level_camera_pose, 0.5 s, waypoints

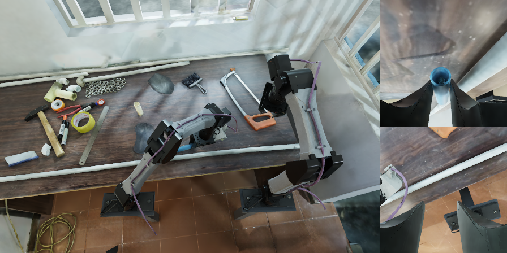R 284 718 431, 12 94 32, 94 0 -35, 41. L -7 957 395, -24 97 -9, 30 -2 -95, 21. Camera 984, -2 89 46, 100 2 0
R571680358512594532594500465041 L498739349476597491530498405021

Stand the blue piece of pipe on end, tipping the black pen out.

R571680358512594532594500465042 L451720365474597500544511411008
